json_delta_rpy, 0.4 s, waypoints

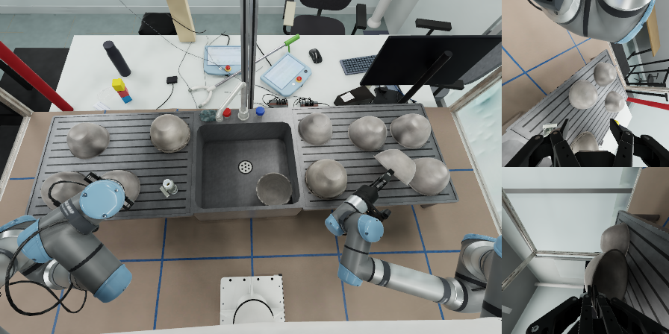R 480 -533 310, 62 -78 3, 1 -3 -100, 9. L 401 441 432, 33 42 -85, 52 67 53, 80. Camera 164 29 1186, 37 -3 -93, -3 -100 2

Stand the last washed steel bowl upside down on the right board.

{"right": {"position": {"x": -5.7, "y": 6.8, "z": -7.6}, "rotation": {"roll": 14.6, "pitch": 11.4, "yaw": 1.3}, "grip": 0.58}, "left": {"grip": 0.92}}
